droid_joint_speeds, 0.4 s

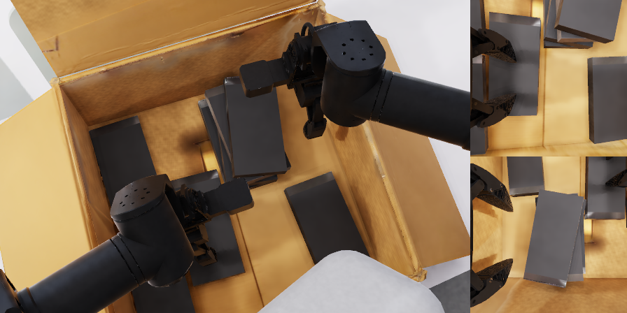R joints -55 -40 69 -90 14 51 74, 487 -231 89, 1 6 -100, 99 -12 0, 92. L joints -58 28 -90 -103 16 64 -43, 343 21 26, -9 -21 -97, -99 12 6, 61. Camera 148 47 1132, 28 -12 -95, -40 -92 0

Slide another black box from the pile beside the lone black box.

[0.00, 0.00, 0.00, 0.00, 0.00, 0.00, 0.00, 0.00, 0.17, 0.10, 0.04, -0.43, 0.06, 0.36, 0.19, 0.35]
